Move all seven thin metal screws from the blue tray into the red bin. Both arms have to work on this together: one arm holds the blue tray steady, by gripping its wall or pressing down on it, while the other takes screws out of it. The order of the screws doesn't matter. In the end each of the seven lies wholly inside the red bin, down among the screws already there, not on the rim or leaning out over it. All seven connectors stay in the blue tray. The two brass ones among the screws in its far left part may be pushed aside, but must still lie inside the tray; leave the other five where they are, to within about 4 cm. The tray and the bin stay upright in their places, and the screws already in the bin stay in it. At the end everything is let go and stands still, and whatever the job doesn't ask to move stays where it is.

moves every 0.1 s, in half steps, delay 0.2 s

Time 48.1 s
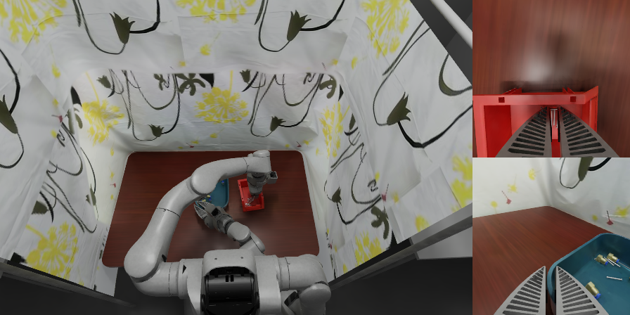C557 R454806383435546561565491576013e551774258 L525813397499600499516499401011e473687352

L436434530503488501500
L438454529503488501500
L437470526500486500500
L435476526500486500500e461466503
L435482526502486499500e465466501
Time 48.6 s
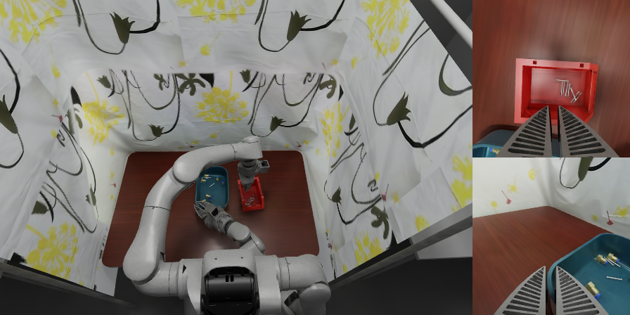C557 R454806383435546561565491576013e551774258 L511800402499600499525499403011e461676356

L440480535504488499500
L436488530502488499500
L437494526502488499500
L436498524502486499500
L434502524500486500500e476482498
